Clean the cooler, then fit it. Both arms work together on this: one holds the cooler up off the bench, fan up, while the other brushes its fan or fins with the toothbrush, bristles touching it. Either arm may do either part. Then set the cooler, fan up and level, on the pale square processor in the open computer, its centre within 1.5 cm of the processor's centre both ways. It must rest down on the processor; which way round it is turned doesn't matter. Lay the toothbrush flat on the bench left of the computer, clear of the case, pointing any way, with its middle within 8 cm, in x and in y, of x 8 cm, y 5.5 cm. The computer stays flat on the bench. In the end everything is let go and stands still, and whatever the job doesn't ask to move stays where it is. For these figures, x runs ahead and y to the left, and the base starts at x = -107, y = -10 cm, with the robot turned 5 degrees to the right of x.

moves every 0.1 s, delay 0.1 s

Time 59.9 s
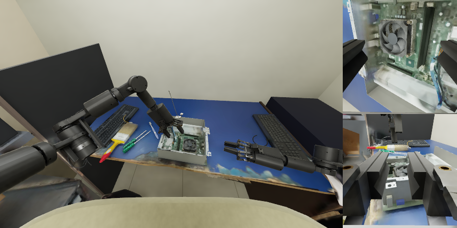C539 R566620336408508539539500592021e676565260 L509627358553584491417554513075e415571318 E500539

hold
hold
hold
hold
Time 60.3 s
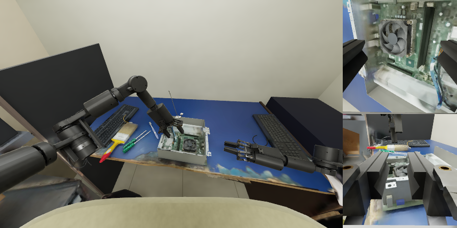C539 R566620336408508539539500592021e676565260 L509627358553584491417554513075e415571318 E500539

hold
hold
hold
hold
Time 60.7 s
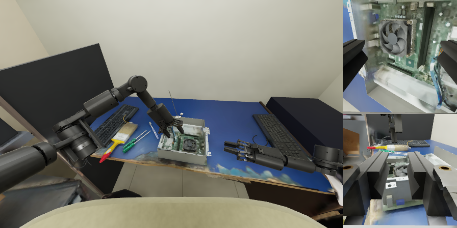C539 R566620336408508539539500592021e676565260 L509627358553584491417554513075e415571318 E500539

hold
hold
hold
hold
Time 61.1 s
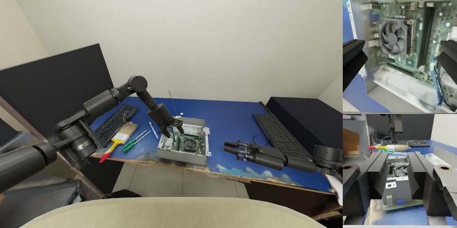C539 R566620336408508539539500592021e676565260 L509627358553584491417554513075e415571318 E500539

done
